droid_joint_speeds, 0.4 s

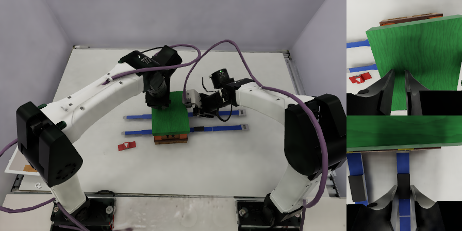R joints 22 112 72 -29 -31 -69, 363 -93 37, 8 61 -79, 99 7 15, 19. L joints -40 112 101 -62 -11 -34, 338 58 141, 36 -3 -93, -4 -100 2, 14. Camera 9 3 706, 45 1 -89, 2 -100 -1

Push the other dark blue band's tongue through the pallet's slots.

[0.00, 0.00, -0.01, 0.01, 0.00, 0.00, 0.84, 0.00, 0.00, 0.00, 0.00, 0.00, 0.00, 0.85]
